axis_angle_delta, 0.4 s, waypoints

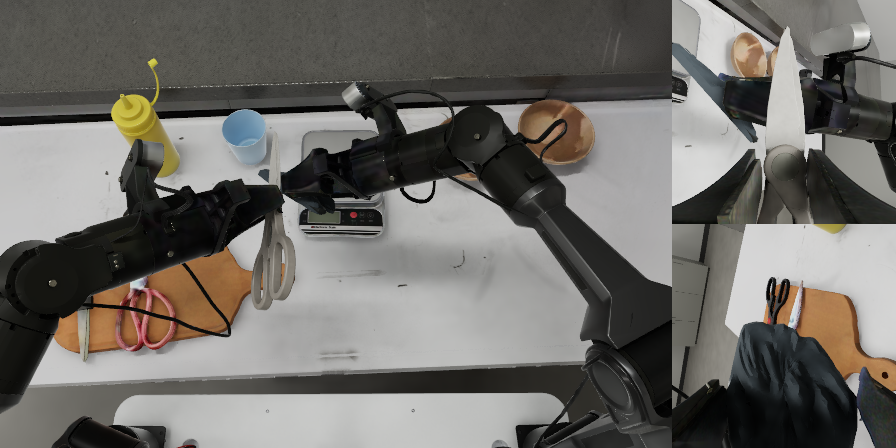R 307 36 256, 4 84 -54, 30 -53 -79, 74. L 239 76 347, 51 -72 -47, 1 -54 84, 25. Camera -3 -4 863, 39 1 -92, -1 -100 -1

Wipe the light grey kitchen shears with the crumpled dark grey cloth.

right position: 2.9 1.6 2.5; rotation: 0.42 0.63 -0.65 18.8; gripper: 3.3
left position: 3.8 1.4 2.8; rotation: -0.59 0.25 0.76 22.3; gripper: 0.0
